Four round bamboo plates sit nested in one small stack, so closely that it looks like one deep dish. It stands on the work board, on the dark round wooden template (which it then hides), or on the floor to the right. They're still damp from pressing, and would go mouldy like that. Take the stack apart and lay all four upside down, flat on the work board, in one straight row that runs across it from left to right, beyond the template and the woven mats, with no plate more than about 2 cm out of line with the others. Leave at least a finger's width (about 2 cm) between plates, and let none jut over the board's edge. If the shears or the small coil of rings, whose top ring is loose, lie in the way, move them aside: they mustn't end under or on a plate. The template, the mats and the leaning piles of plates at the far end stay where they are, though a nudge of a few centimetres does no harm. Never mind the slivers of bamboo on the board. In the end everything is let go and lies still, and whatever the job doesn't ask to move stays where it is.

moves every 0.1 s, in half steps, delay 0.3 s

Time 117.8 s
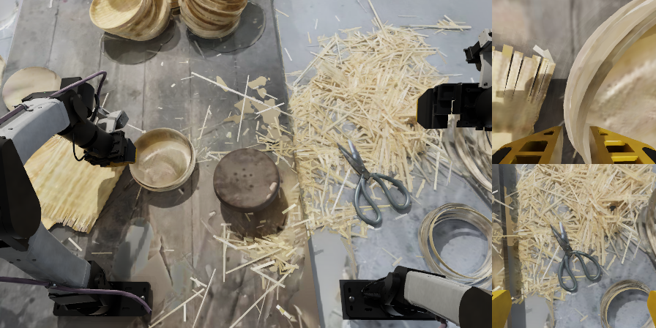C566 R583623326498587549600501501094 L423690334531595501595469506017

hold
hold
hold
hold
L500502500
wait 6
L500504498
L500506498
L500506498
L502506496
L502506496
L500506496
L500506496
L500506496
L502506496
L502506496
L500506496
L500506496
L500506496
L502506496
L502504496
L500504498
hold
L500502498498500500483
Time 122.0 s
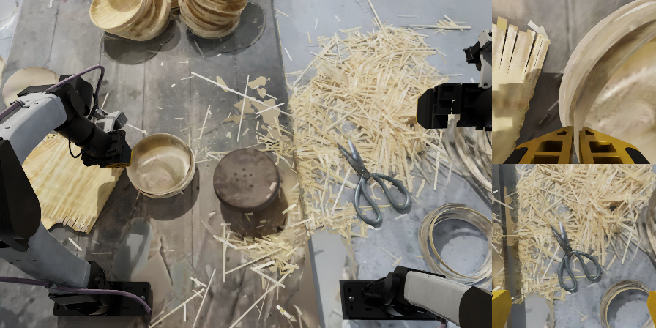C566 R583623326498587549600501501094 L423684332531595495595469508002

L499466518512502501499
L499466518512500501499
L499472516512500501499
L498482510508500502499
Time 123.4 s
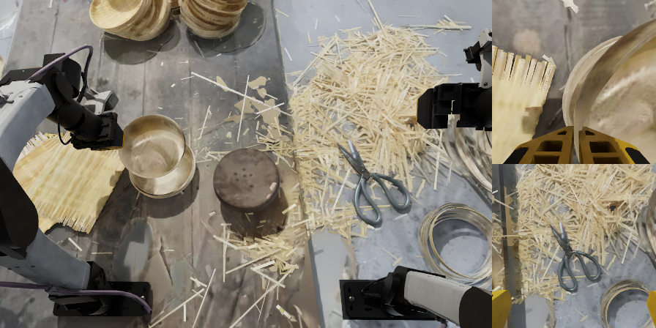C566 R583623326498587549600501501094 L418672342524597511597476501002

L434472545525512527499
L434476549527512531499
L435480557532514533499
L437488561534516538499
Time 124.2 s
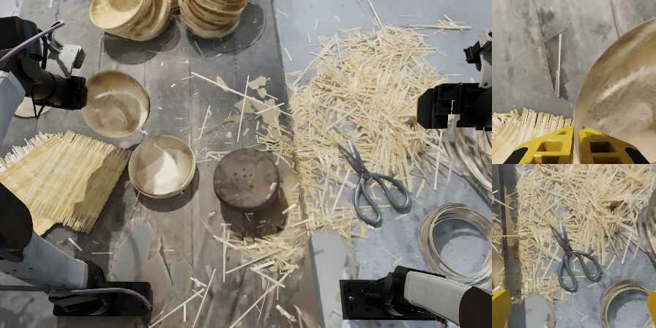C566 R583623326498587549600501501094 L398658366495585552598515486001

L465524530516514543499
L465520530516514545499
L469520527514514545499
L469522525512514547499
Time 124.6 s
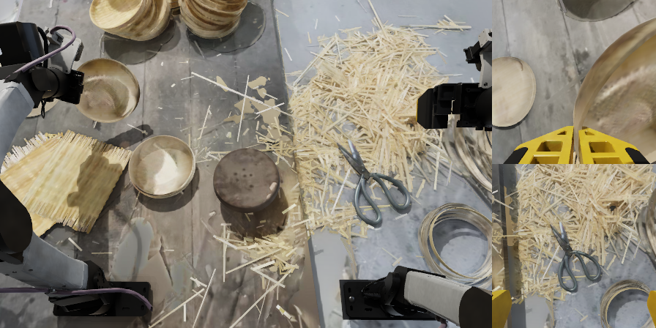C566 R583623326498587549600501501094 L393658374483574565593534485001

L471526525510514548499
L475534527506514548499
L477542529504512548499
L483554531500512548499
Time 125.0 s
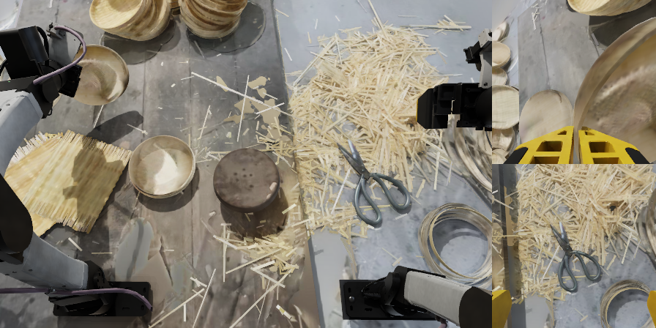C566 R583623326498587549600501501094 L387651383471552581579560490001

L487562531498510550499
L495564530498510550499
L499568530498510550499
L505572530498510550499
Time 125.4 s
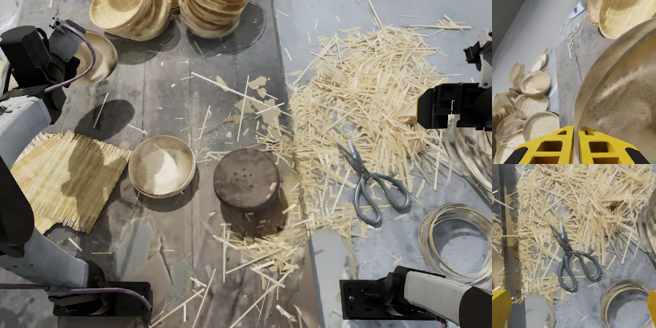C566 R583623326498587549600501501094 L385647390466534588564577495001

L509576528498508550499
L515580525498508550499
L519584523498508550499
L523588519496508550499
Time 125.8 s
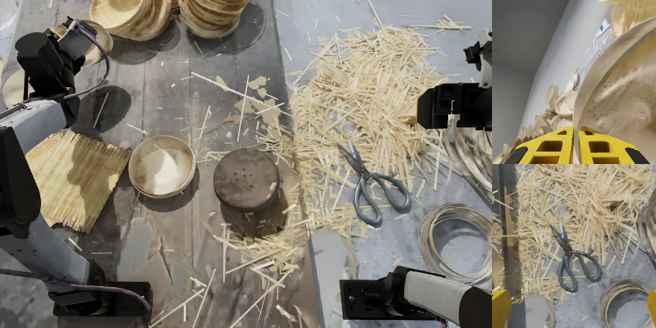C566 R583623326498587549600501501094 L386645398465509593540592506001

L525592515496508550499
L527594511498508552499
L528596509498508552499
L522590505490506537499
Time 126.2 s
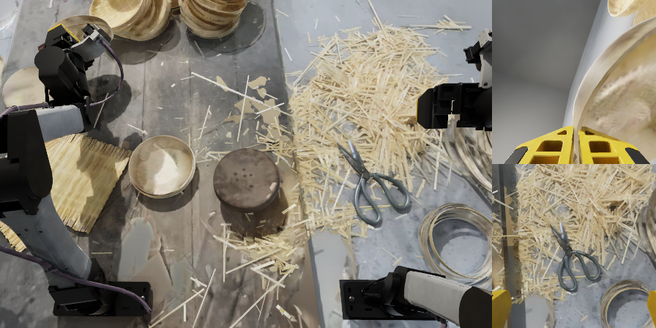C566 R583623326498587549600501501094 L390647402468489594516597517001

L514584503485504523499
L510568500489504513499
L506566500490504506499
L506572500490504504499
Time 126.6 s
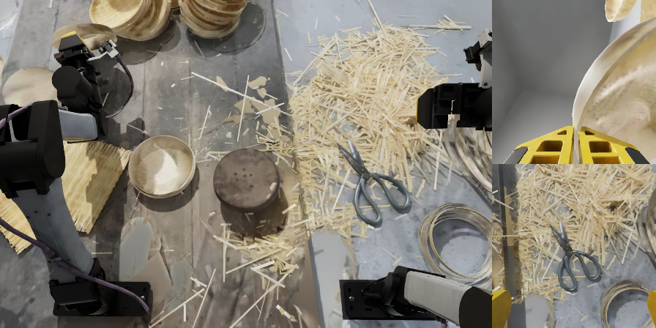C566 R583623326498587549600501501094 L392653403472482594499598519001

L504564498490502502499
L504562498490502502499
L504560498490502502499
L504566498490502502499
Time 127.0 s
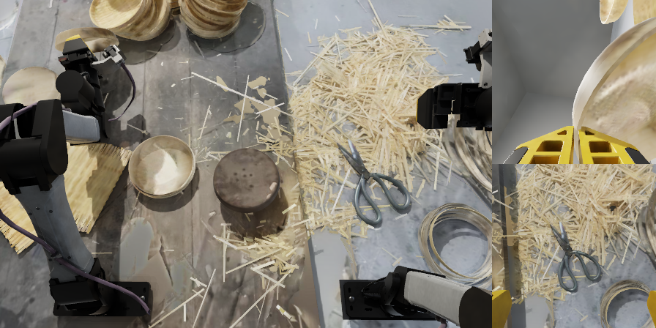C566 R583623326498587549600501501094 L392656403473482594498598518001

L502562498490502502499
L504556498492502502499
L504548498492502502499
L504546498492502502499
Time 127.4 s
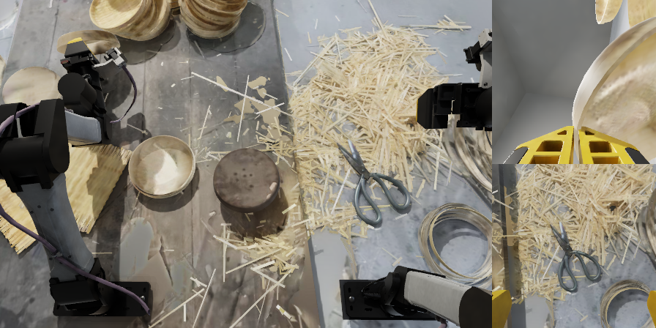C566 R583623326498587549600501501094 L392658403473482595498598518001

L502546498492502502499
L502546498492502502499
L502540498492502502499
L502524496
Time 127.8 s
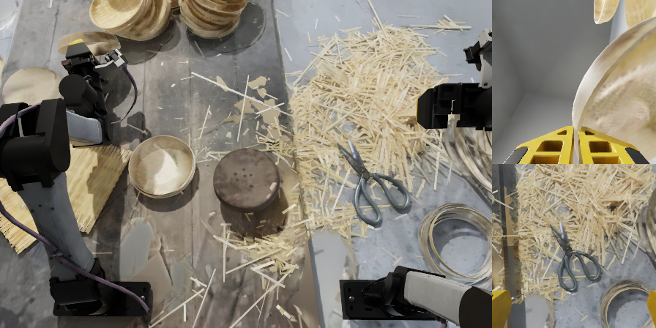C566 R583623326498587549600501501094 L392659403473482595498598518001

L500512496
L500510496
L500512496
L498510496
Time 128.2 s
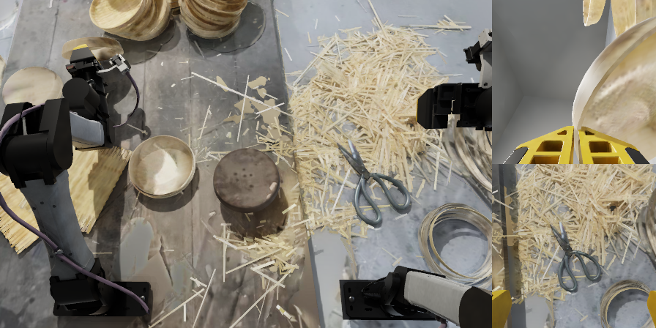C566 R583623326498587549600501501094 L393663403474484595497599516001

L498508498
hold
hold
hold
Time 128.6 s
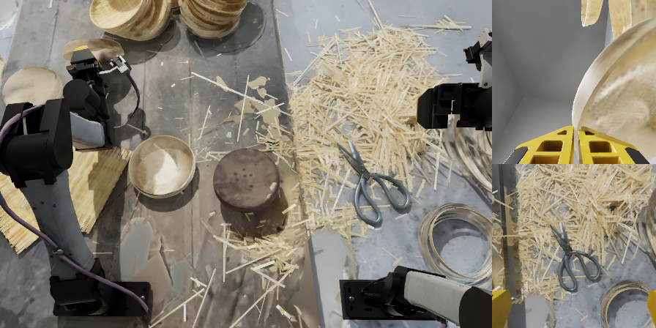C566 R583623326498587549600501501094 L393664402474485595497599515001

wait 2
L500500500500500500514
L500500500500500500510
L500500500500500498506
hold
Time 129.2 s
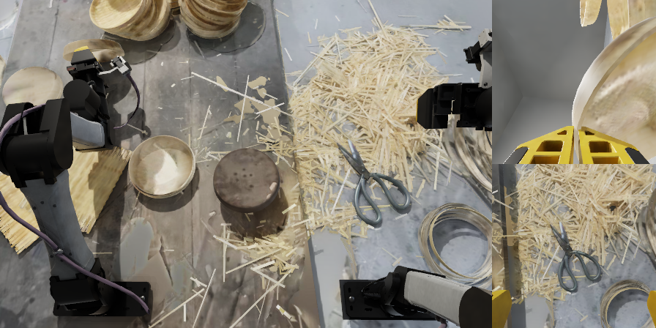C566 R583623326498587549600501501094 L393664402474485595497599515005

hold
hold
hold
L499514484
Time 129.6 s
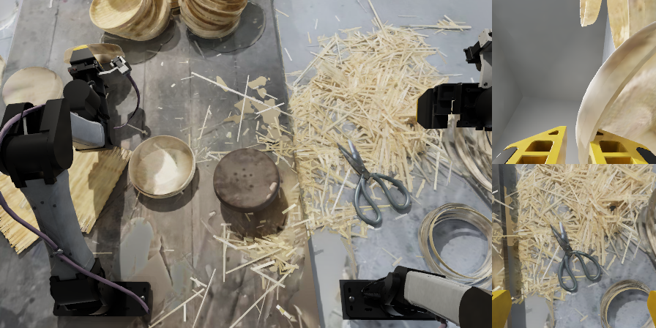C566 R583623326498587549600501501094 L393664402474485595497599515011

L499528468496500498500
L502540458492500498500
L506542458488502497500
L508536460484504495511
L508528464482504495511
L507518472476504493516
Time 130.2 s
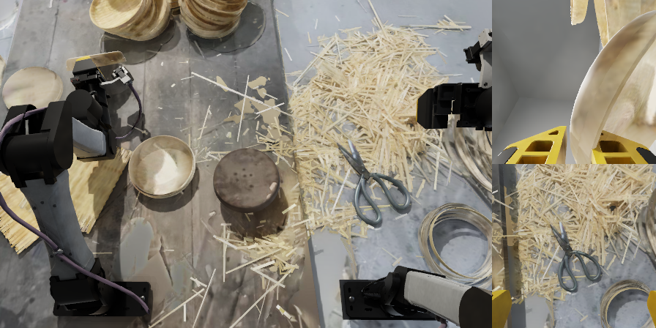C566 R583623326498587549600501501094 L394673395474492596498600507014

L505494480476506491511
L504474490473506489520
L500468496471506489516
L496468504471506489524
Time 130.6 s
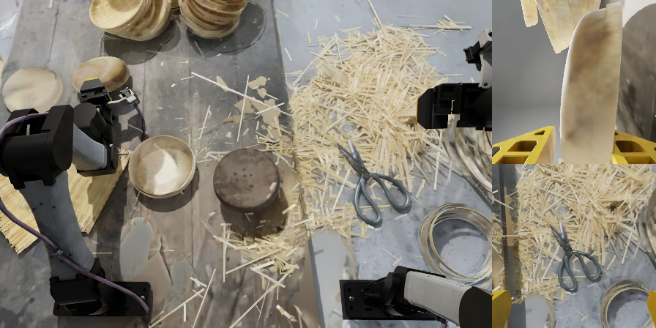C566 R583623326498587549600501501094 L396686389476513596501599486032

L493466512473506489517
L493478520469506489524
L495492520467506490516
L496494504465504490508
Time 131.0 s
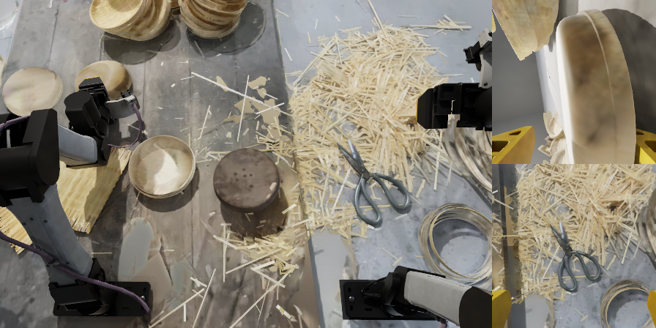C566 R583623326498587549600501501094 L396688388480538590506592462063

L499498486465502490500
L501496474466500492500
L501492472466500492500
L501474476466500492500
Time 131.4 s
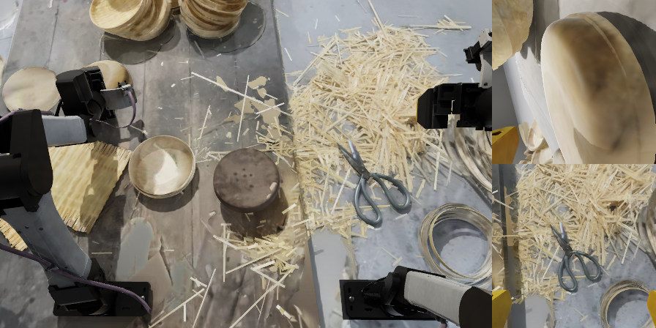C566 R583623326498587549600501501094 L396689388485559580509581442079

L499454482468500492500
L498424496472498491500
L494394510476498493500
L490394533
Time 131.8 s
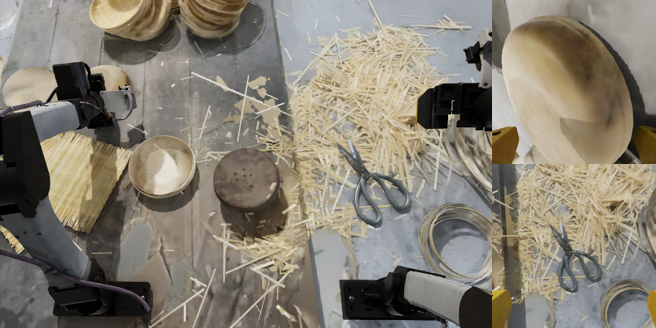C566 R583623326498587549600501501094 L398693379489583555513556418080

L490424539512498499500
L493466518508498498500
L494476508
L494476508
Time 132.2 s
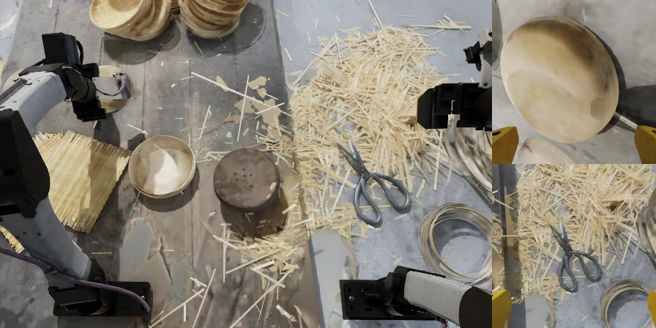C566 R583623326498587549600501501094 L398682381490587549514550414080

L492476510
L495476512506498500500
L496480510
L500488504
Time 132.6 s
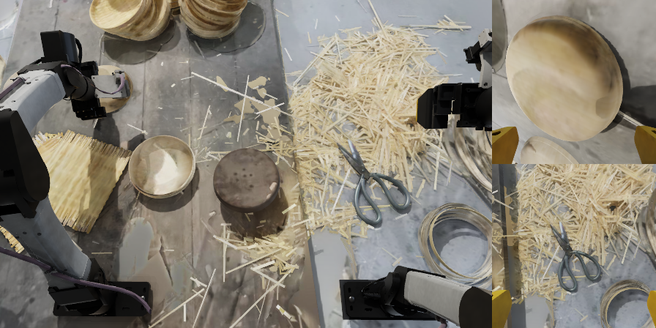C566 R583623326498587549600501501094 L398682381490587548514549414080

L500492502
L500492502
L500494500
L500494500
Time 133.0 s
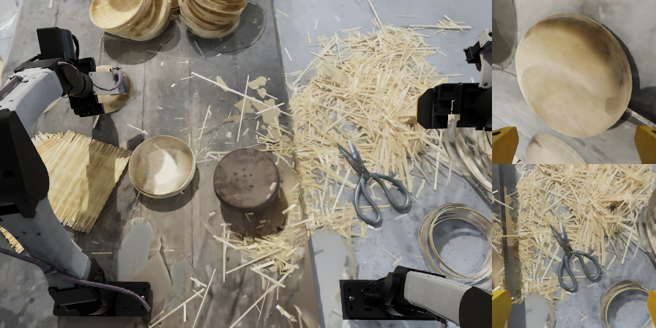C566 R583623326498587549600501501094 L397680381490586549516550415080

L500494500
L500494500
L500494500
L500494500
L500494500
L500496500
L500496500
L500496500
L500496500
L519488479498490492500
L538480456495480484500
L540480456495478484500
L549490444491472482500
L555506431485468479500
L545516436485470481500
L545510440489468480492
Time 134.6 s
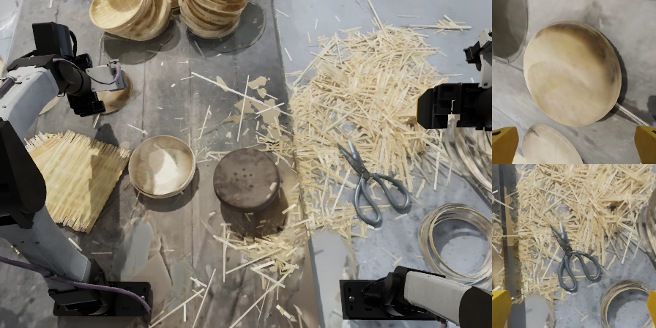C566 R583623326498587549600501501094 L401673377492587549527550417080

L549508432487466481492
L543512438487470485500
L545508438489468482490
L545510432485464481490
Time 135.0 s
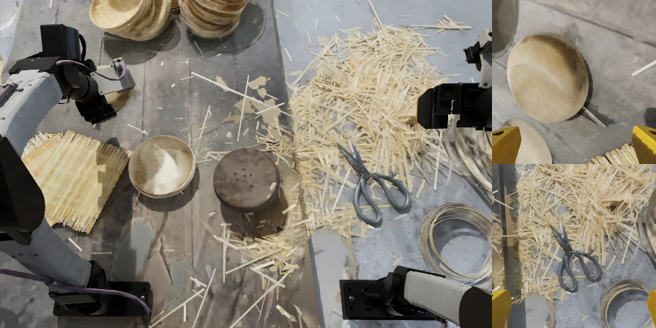C566 R583623326498587549600501501094 L409671368494590544544541420072

L537514438485470485500
L541510440489466482490
L545512432487462481490
L537516440485470485500
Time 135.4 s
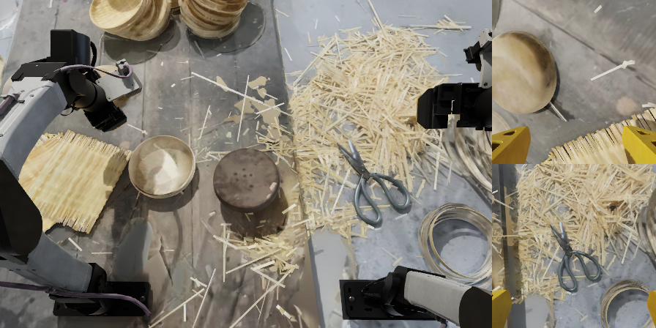C566 R583623326498587549600501501094 L417667359497592540558534426063

L537514442487466483490
L541516434485462481490
L550516422483458477486
L550510424485454475490
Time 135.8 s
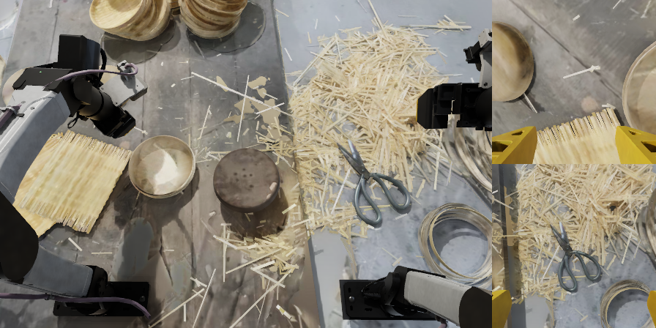C566 R583623326498587549600501501094 L423664350500593537573525437046

L547514428483452473489
L545520430483452473493
L532524450485464481500
L528528453483464481500
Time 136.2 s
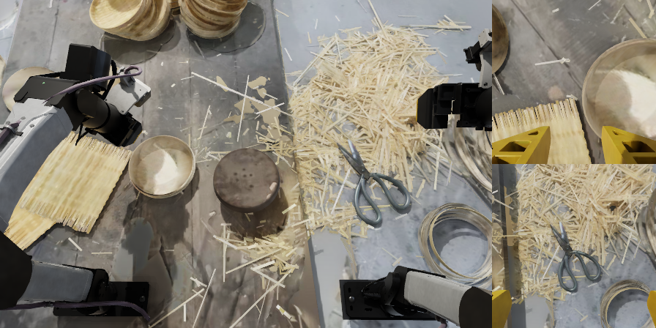C566 R583623326498587549600501501094 L431662340504594533587513453029

L524528453483466481500
L524530453483468483500
L520528459483470485500
L518532461483470485500
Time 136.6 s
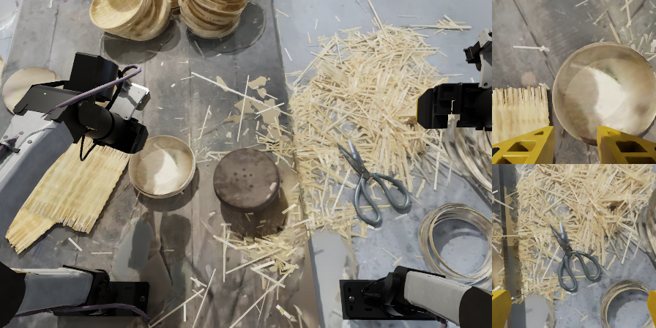C566 R583623326498587549600501501094 L435661335508595532595503468028

L514534463483474487500
L514532465483476489500
L513534469483476489500
L511538469483474489500
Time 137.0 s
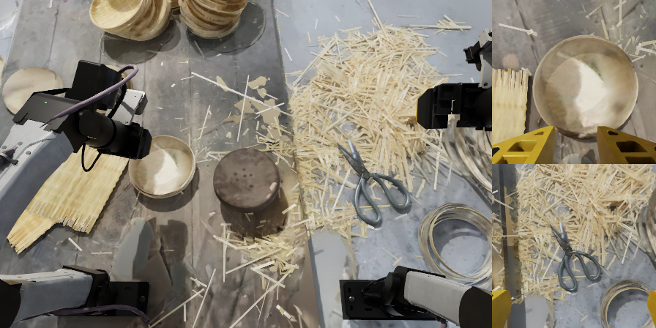C566 R583623326498587549600501501094 L438661330512595530598493484028

L509540470483470489500
L507536476486478491500
L505530482488486495500
L503528486490494498500
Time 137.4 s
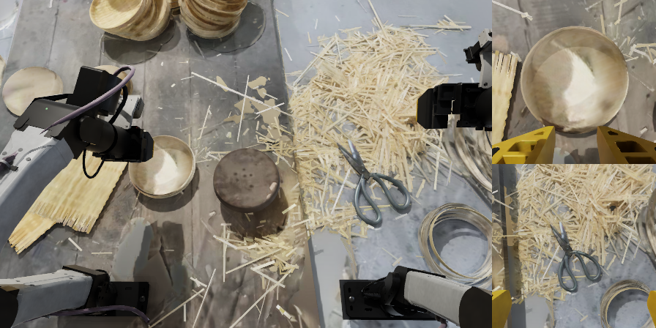C566 R583623326498587549600501501094 L439663328513595528599487496028

L503528488492498500500
L501528488492500500500
L501528488492502502500
L502522492494502502500
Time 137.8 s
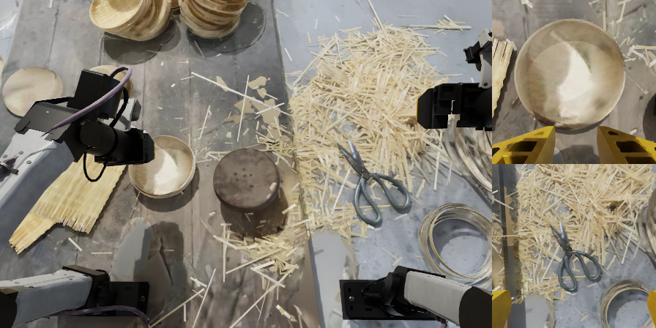C566 R583623326498587549600501501094 L439663327514595528599484503028

L504514496
L502512498
L500508500
L498506500
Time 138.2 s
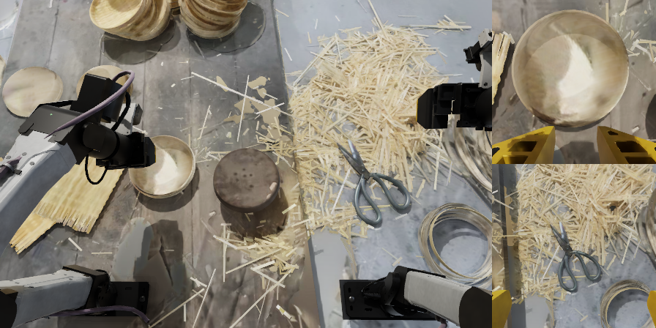C566 R583623326498587549600501501094 L439666325514596525599485503028

L498506502
L498504500
hold
hold
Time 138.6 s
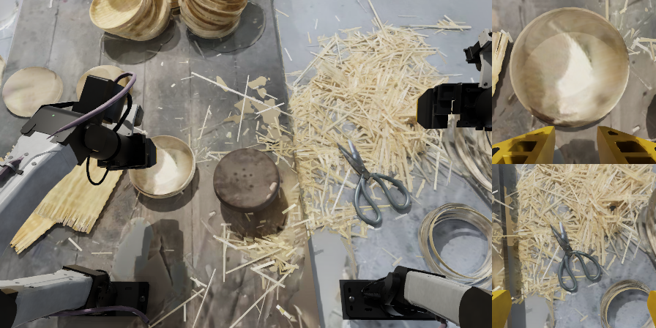C566 R583623326498587549600501501094 L439666325514596525599485502028

hold
L474516507494500496500
L451530514490500492500
L437544517485504489500
L437546517483508487500
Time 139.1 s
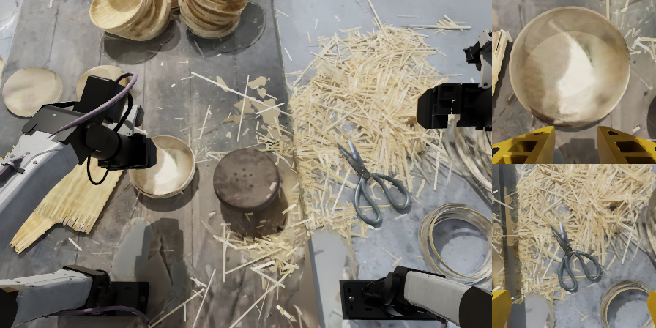C566 R583623326498587549600501501094 L437668326514596523599484504028

L445548517481512483500
L451546518481514481500
L473522517491514482500
L487514523497514482500
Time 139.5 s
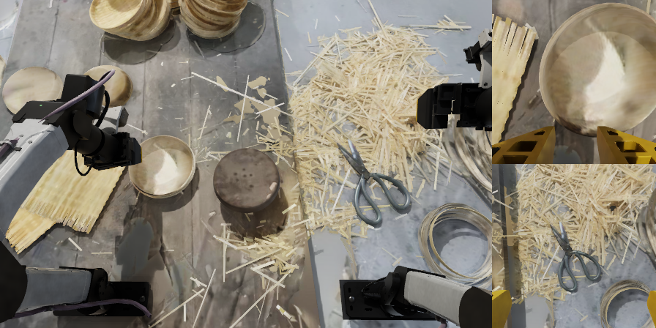C566 R583623326498587549600501501094 L425678327519598510598480510028

L495512524499512484500
L493520522495508484500
L495512518497506488500
L499504522504504490500
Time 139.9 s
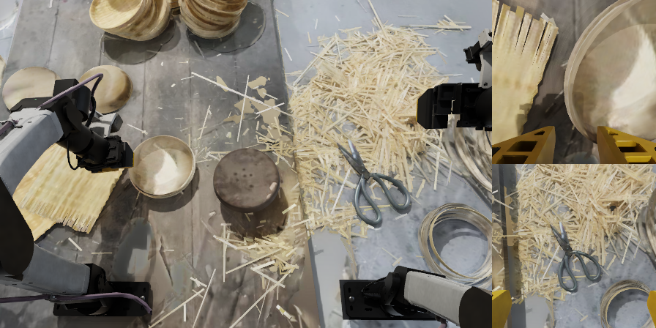C566 R583623326498587549600501501094 L422686328526597501596474508028

L503500522508504494500
L505502522508502494500
L505504518506502496500
L507504512504502496500
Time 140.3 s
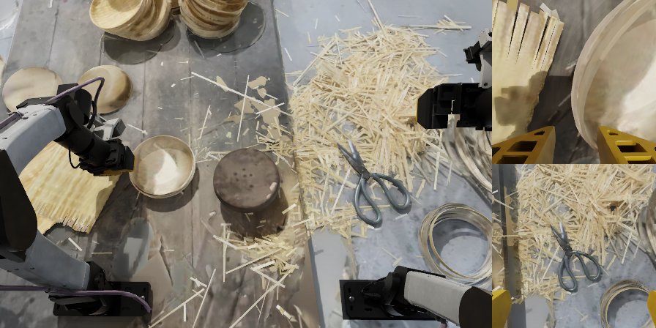C566 R583623326498587549600501501094 L422689328528596498596472508028

L506506508
L508508504
L510514500
L510512498
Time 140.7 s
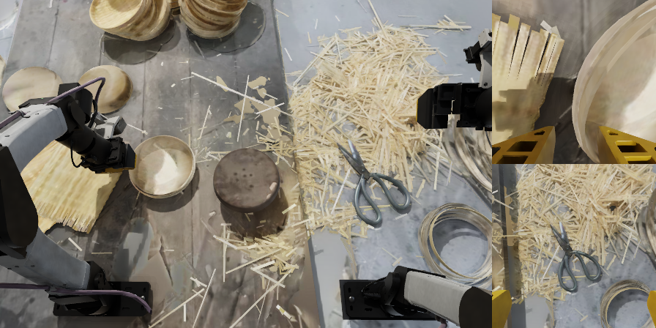C566 R583623326498587549600501501094 L422690330528596501596472507028

L508506500
L508502500
L508500500
L508500500
